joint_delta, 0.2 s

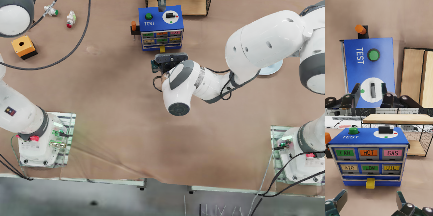R joints 67 28 8 -121 -97 124 145, 324 30 103, 86 12 -49, 13 -99 -1, 82. L joints -28 21 -19 -98 12 120 -147, 477 66 239, 8 3 -100, 99 10 8, 35. Camera -250 19 1061, 34 2 -94, 6 -100 0

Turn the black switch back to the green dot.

R506471509464523494493501 L489587494602476465486501
